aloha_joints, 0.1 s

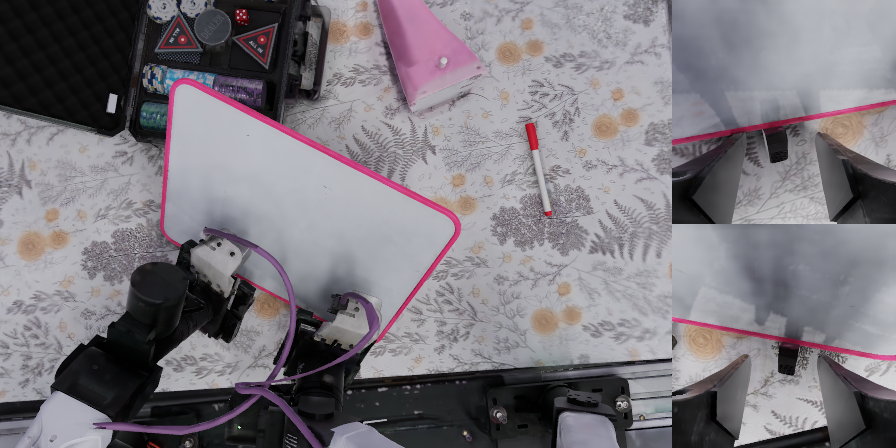R joints 80 110 69 -49 38 107, 139 23 33, 61 -10 -79, -40 -89 -19, 53. L joints -31 73 25 -4 12 2, 213 140 22, 39 -49 -78, -64 -75 15, 53. Camera 237 -20 754, 7 0 -100, -9 -100 -1
[-0.544, 1.275, 0.430, -0.077, 0.215, 0.042, 0.60, 1.389, 1.922, 1.212, -0.854, 0.658, 1.872, 0.61]

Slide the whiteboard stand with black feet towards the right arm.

[-0.542, 1.279, 0.422, -0.067, 0.189, 0.020, 0.59, 1.376, 1.924, 1.194, -0.828, 0.632, 1.859, 0.59]
